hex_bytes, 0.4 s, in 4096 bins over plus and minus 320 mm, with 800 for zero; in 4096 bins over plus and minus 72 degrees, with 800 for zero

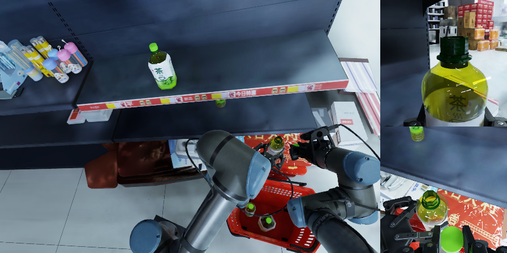R 269 807 366, -19 76 62, 96 0 29, 29. L 224 918 425, 67 14 73, 74 -1 -68, 58. Camera 674, -17 83 53, 98 19 0

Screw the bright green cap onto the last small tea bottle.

800800800800800800FF97EC93E80677680C812CA9
